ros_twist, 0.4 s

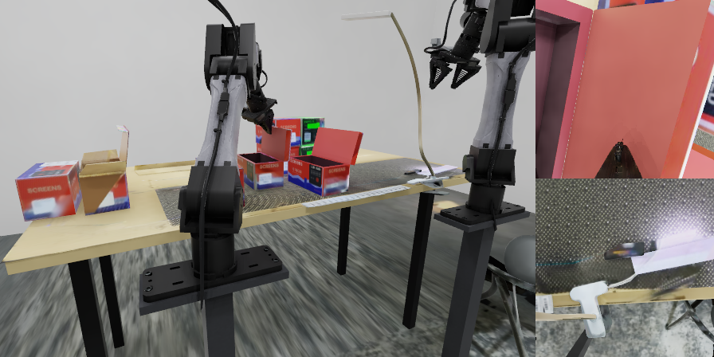R 276 -484 302, 46 -1 -89, -1 -100 1, 94. L 486 20 163, 29 -47 -84, 22 -82 53, 0. Camera -389 383 254, 89 -37 -26, -38 -92 0

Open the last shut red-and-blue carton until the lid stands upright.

right_twist: {linear: {x: 0.000, y: 0.000, z: 0.000}, angular: {x: 0.00, y: 0.00, z: 0.00}}
right_gripper: {position: 0.094}
left_twist: {linear: {x: -0.057, y: 0.158, z: 0.015}, angular: {x: 0.19, y: 0.16, z: -0.08}}
left_gripper: {position: 0.000}
